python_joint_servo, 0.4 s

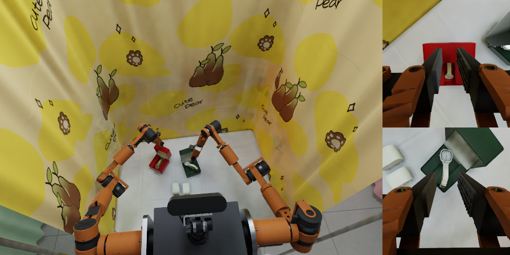R joints 155 -99 -122 -55 34 104 -25, 526 -24 187, 10 18 -98, 88 -48 0, 28. L joints -134 -85 140 -80 -32 91 -16, 627 187 204, 23 -14 -96, -55 -84 -1, 20. Camera -137 13 1481, 57 -2 -82, -8 -100 -3
right.servo_j([2.712, -1.720, -2.138, -0.956, 0.590, 1.810, -0.434])
right.gripper.move(0.028)
left.servo_j([-2.343, -1.487, 2.442, -1.392, -0.550, 1.582, -0.284])
left.gripper.move(0.020)

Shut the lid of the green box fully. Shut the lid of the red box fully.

right.servo_j([2.700, -1.714, -2.136, -0.959, 0.592, 1.802, -0.433])
right.gripper.move(0.030)
left.servo_j([-2.457, -1.638, 2.474, -1.031, -0.540, 1.515, -0.221])
left.gripper.move(0.019)
